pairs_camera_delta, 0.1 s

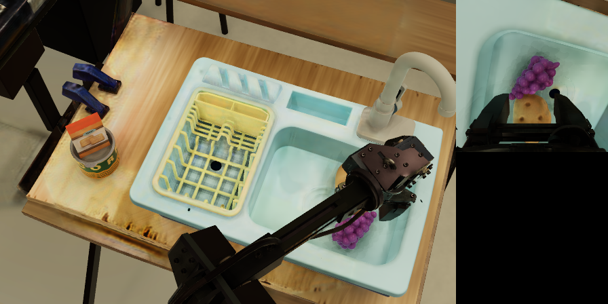R 183 74 798, -13 44 89, -99 -14 -7, 50. Camera 798, 0 -47 -89

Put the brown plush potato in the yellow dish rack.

position x=-3 y=+9 z=+15 rotation rx=+0.1 ry=-0.3 rz=+0.2 grip=+1
